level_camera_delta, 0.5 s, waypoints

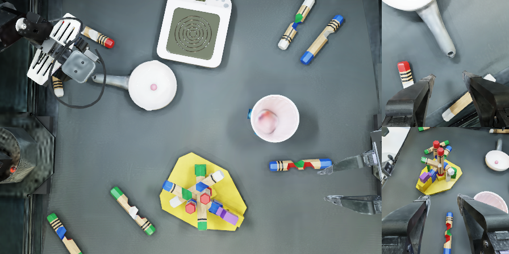R 191 604 -54, -84 53 -14, -17 -1 98, 35. L -296 791 198, 21 97 -13, -55 1 -84, 37. Camera 863, -5 100 7, 100 6 0

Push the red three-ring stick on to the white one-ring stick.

R500500500500500500501 L483502594494491491501
